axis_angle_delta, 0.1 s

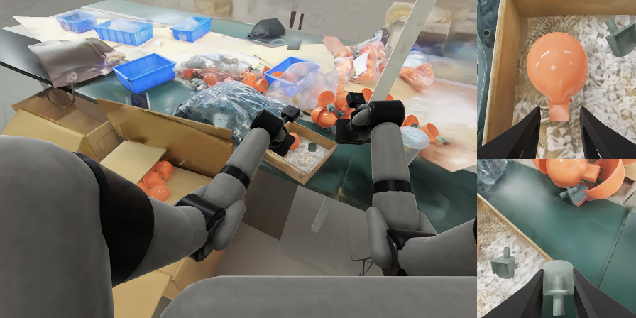R 635 -265 93, 63 0 -77, -3 -100 -3, 25. L 636 -86 47, 47 -43 -77, -67 -74 0, 35. Base. Camera 65 62 581, 69 0 -72, 0 -100 0

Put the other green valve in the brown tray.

right position: -0.5 1.4 0.2; rotation: -0.56 -0.37 -0.74 1.1; gripper: 0.0
left position: -0.3 0.5 2.1; rotation: 0.06 -0.87 0.49 1.1; gripper: 3.6
base: 0.0 0.0 -0.1
